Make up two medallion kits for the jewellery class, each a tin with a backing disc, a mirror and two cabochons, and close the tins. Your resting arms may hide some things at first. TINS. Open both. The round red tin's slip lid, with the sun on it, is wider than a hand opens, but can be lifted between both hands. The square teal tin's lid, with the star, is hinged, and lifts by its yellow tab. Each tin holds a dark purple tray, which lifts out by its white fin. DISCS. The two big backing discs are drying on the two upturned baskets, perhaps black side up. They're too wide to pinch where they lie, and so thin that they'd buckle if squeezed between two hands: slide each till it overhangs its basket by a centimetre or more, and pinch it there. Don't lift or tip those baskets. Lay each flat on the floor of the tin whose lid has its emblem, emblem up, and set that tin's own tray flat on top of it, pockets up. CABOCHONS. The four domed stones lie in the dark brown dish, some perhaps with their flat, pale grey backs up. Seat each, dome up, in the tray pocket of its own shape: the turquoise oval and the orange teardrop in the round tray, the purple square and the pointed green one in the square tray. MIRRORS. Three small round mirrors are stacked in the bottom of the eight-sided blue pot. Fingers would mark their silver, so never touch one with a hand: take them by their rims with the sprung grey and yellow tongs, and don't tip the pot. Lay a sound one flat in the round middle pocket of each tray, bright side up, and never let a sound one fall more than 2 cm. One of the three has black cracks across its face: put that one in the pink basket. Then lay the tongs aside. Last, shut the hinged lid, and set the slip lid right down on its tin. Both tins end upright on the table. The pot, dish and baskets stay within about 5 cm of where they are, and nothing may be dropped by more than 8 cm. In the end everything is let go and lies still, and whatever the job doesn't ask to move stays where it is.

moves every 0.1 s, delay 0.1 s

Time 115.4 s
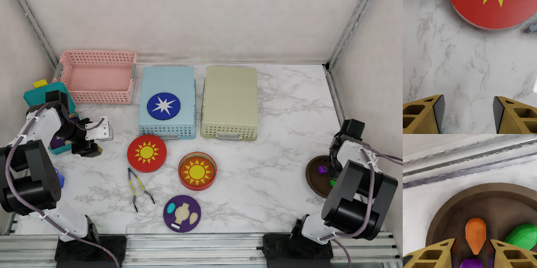C559 R622727352541591512485519403027 L421722370537592513516508402042

L448493544495485499500
L446494544495484499500
L449498543497484499500
L452503542498485500500
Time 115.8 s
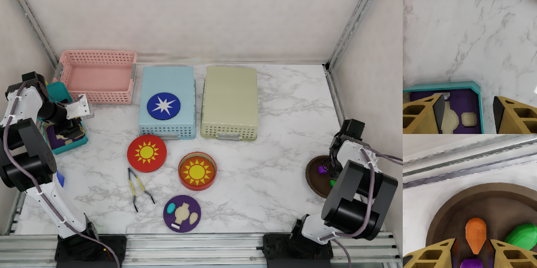C559 R622727352541591512485519403027 L404718386534592518530507405042

L468517528498489499500
L481530518499494499500
L493531506498496499500
L495528505499497499500
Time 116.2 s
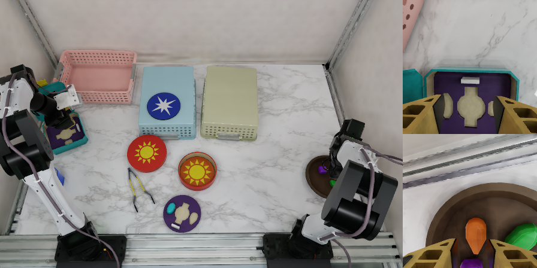C559 R622727352541591512485519403027 L395721394533592519538506408042

L494520507
L493515510
L493513510
L493513510
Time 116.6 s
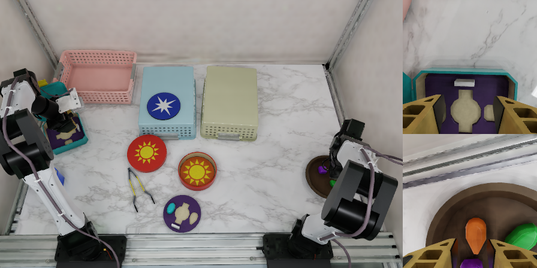C559 R622727352541591512485519403027 L395724393534592518538504408042

L493513509
L494511508
L496506505
L498501504
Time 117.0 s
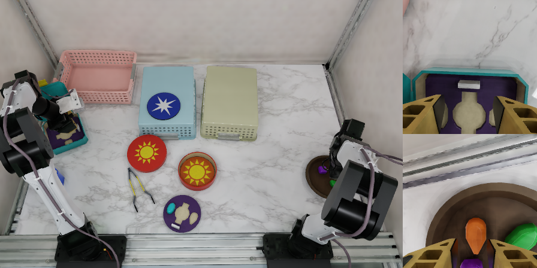C559 R622727352541591512485519403027 L394727394533592519540504408042

L499499502
hold
hold
hold
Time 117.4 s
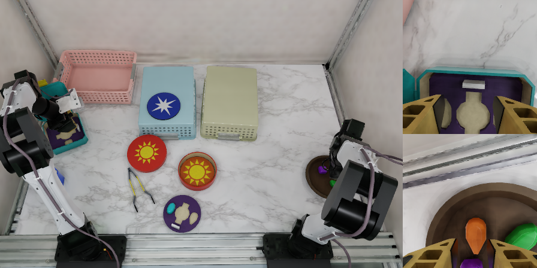C559 R622727352541591512485519403027 L393727395533592520541505409042

R499503501489501492500
R499504503478502483500
R501506503479502484500
R507507496484505489500
R511505487490506493500
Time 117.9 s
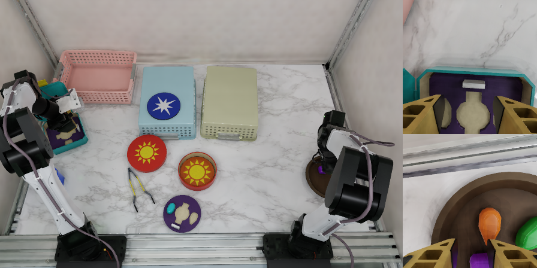C559 R619728357550587502491508401027 L393727395533592520541505409042

R510505489492505496500
R508507492493504498500
R507509494493504499500
R506509494494504499500
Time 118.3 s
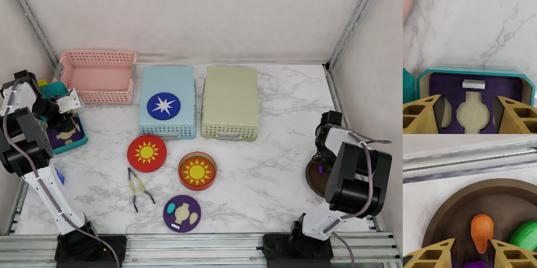C559 R620729355552585497489503401027 L393727395533592520541505409042

R506509494494503499500
R505511494493503500500
R505513494492503500500
R505511495493503500500
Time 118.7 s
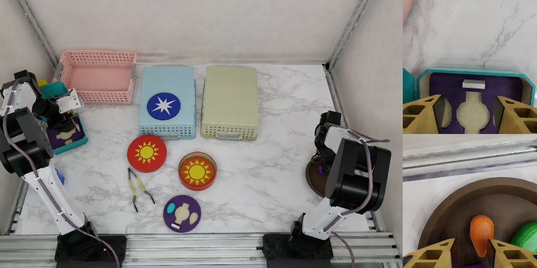C559 R620730355552585494489500401027 L393727395533592520541505409042

R505510494495503500500
R505510495496503499500
R505510494496503499500
R505510495496503499500
R505510494496503499500
R505510495496503499500
R505510495496503499500
R505504495499503498500
R505497494501503498500
R505491494503503497500
R505486494506503496500
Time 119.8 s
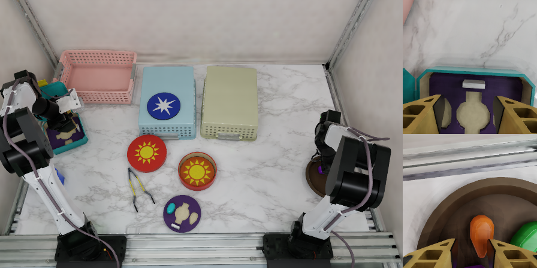C559 R620730355552585493489499401027 L393727395533592520541505409042

R505489494504503497500
R505496493502503498500
R505502493499503498500
R504504493499503499500
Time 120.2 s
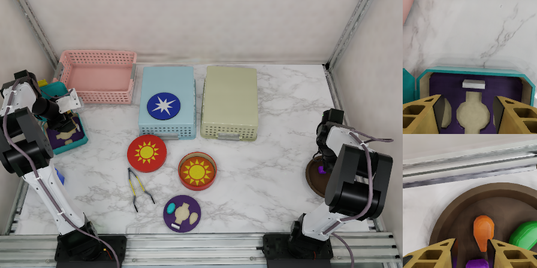C559 R621726355553585498489505401027 L393727395533592520541505409042

R504504493499503499500
R504504493499503499500
R504503494499502499500
R503502496
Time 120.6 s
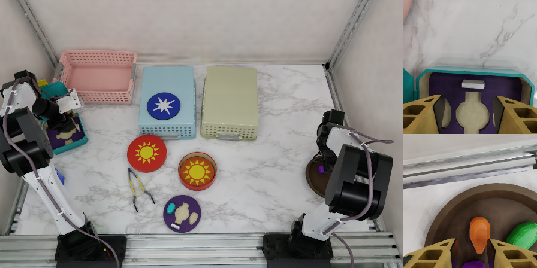C559 R621726354553585497487504401027 L393728395533592520541505409042

R502501498
hold
hold
hold
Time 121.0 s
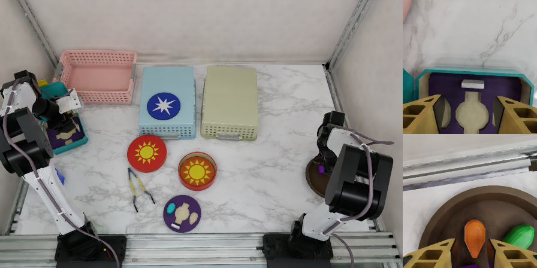C559 R621727353554584495486503401027 L393728395533592520541505409042

hold
R502502499508499517500
R503503498517498534500
R500504500515496532500
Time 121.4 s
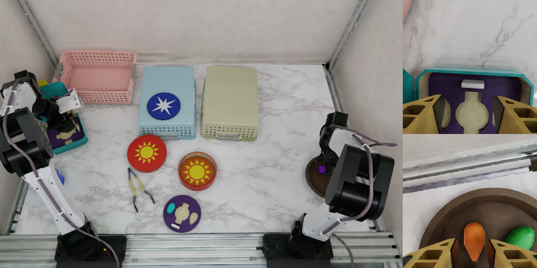C559 R624727351549587496482505402027 L393728395533592520541505409042

R489505509511491523500
R478506518506487514500
R482506516503489510500
R487507513501492508500
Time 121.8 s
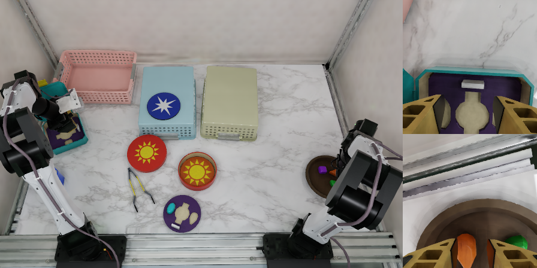C559 R626728349532595504478511403027 L393727395533592520541505409042

R489508511500493507500
R490509510499494507500
R491507511500494506500
R492508512499494506500
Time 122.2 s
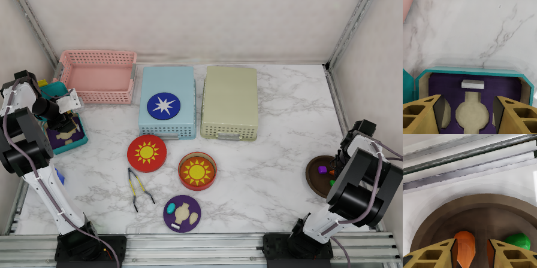C559 R625730349529596503479509403027 L393727395533592520541505409042

R492510512499494507500
R492510511499494507500
R491508509499494506500
R491503509500494505500
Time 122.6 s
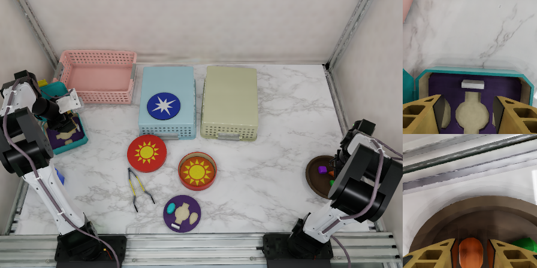C559 R626733350528596502479508402027 L393727395533592520541505409042

R492502510501494505500
R492502510501494505500
R492502510501494505500
R493501509501495504500
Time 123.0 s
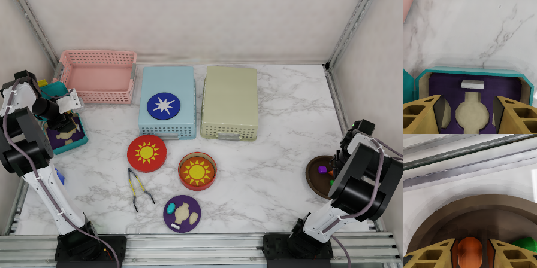C559 R625733351527596502481507402027 L393727395533592520541505409042

R495500506501497503500
R497500502
R498500500
hold
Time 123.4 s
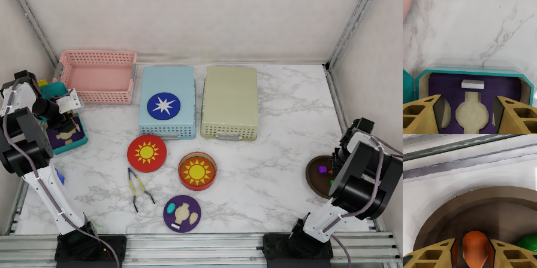C559 R624733353524597504484508402027 L393727395533592520541505409042

hold
hold
hold
hold
